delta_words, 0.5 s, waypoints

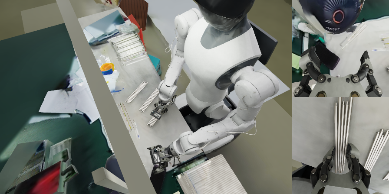R 91 1110 533, -17 96 -23, -83 -1 55, 35. L 26 1000 191, -77 59 -24, -28 3 96, 121. Camera 1130, 0 86 52, 100 0 0

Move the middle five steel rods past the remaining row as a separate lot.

R down 6 near 2 tipaway 0 close 11
